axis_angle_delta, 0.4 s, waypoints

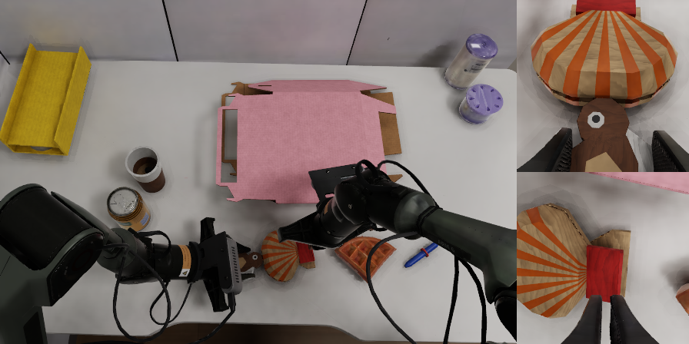R 223 -100 81, -2 18 -98, 20 -96 -18, 4. L 194 22 27, 13 -75 -65, -98 -19 2, 43. Camera 10 5 863, 40 -1 -91, 0 -100 1

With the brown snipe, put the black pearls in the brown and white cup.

right position: 0.5 -2.0 5.4; rotation: 0.50 -0.64 0.57 18.8; gripper: 4.3
left position: 0.0 1.5 3.6; rotation: -0.55 -0.82 0.15 2.2; gripper: 3.3
